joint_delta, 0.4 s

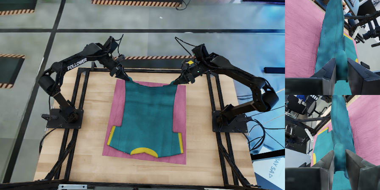R joints -48 79 62 -38 -60 4, 133 -140 264, -35 84 -41, 68 -7 -73, 12. L joints 49 95 80 -54 64 14, 153 110 261, -48 -77 -41, -68 3 73, 12. Camera -304 27 1034, 43 0 -90, 2 -100 0

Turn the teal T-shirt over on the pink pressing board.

R478533477527479479488 L514540496505513532488
